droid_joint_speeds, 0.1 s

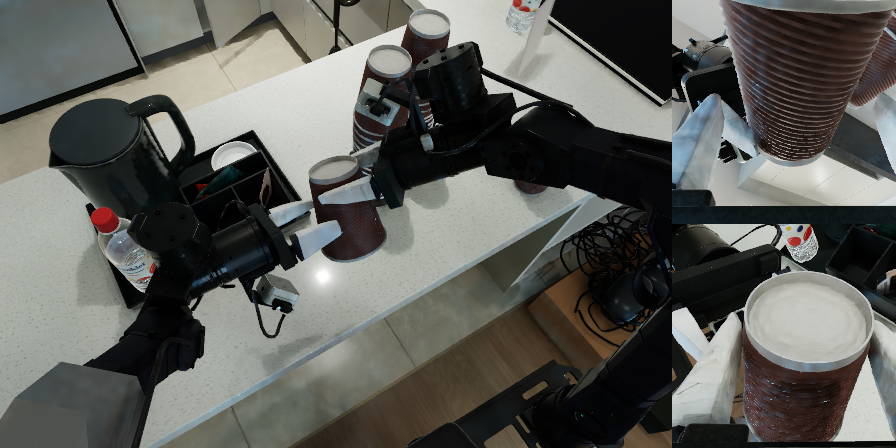R joints 13 97 -77 18 41 -4, 363 -136 284, 40 79 -47, 70 -59 -39, 66. L joints -39 125 -79 -46 -49 151, 346 -98 253, 3 -100 0, 84 2 -55, 83. Camera 81 18 736, 44 -24 -87, -47 -88 0

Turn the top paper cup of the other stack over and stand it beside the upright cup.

[0.13, 0.03, -0.02, -0.06, -0.10, 0.10, 0.37, 0.02, 0.00, -0.02, -0.02, -0.02, 0.02, 0.18]
